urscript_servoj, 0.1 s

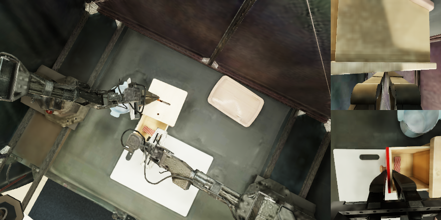R joints 0 27 -3 -3 40 -1, 6 81 80, 3 42 -91, 100 4 5, 12. L joints 20 -6 64 -22 -38 11, 178 128 122, 51 -77 -39, 83 56 -1, 0. Camera 76 38 982, 9 4 -100, 46 -89 0
servoj([-0.0047, 0.4675, -0.0454, -0.0488, 0.6965, -0.0140]) # right
rq_move(204) # right
servoj([0.3441, -0.0994, 1.1251, -0.3758, -0.6640, 0.1957]) # left
rq_move(255) # left

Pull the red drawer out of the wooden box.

servoj([0.0408, 0.4524, -0.0352, -0.0775, 0.6974, 0.0392]) # right
rq_move(255) # right
servoj([0.3416, -0.0916, 1.1422, -0.3751, -0.6539, 0.2021]) # left
